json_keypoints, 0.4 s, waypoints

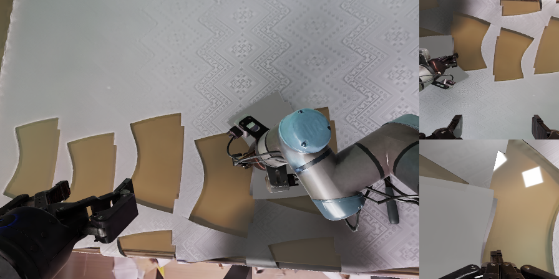R 456 239 20, -7 40 -91, -15 90 41, 0. L 371 403 438, 49 3 -87, -4 100 1, 88. Camera 359 172 806, 20 21 -96, 4 -98 -21
{"right": {"points": [464.4, 190.7, 129.2, 457.9, 230.0, 15.6, 454.8, 248.0, 23.7]}, "left": {"points": [312.7, 399.7, 542.5, 369.1, 456.7, 438.3, 373.2, 349.2, 437.1]}}

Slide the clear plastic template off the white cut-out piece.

{"right": {"points": [464.0, 191.5, 126.8, 457.3, 230.8, 13.2, 454.3, 248.8, 21.4]}}
